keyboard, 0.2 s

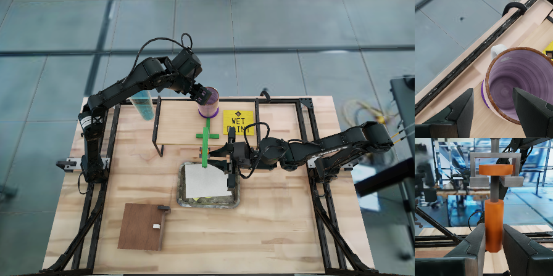R -8 707 262, -100 0 5, 5 -1 100, 14. L -46 758 549, 42 81 41, 72 -3 -69, 34. Camera 1038, -1 91 42, 100 1 0

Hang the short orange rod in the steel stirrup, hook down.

R> f1 s1 l1 x14
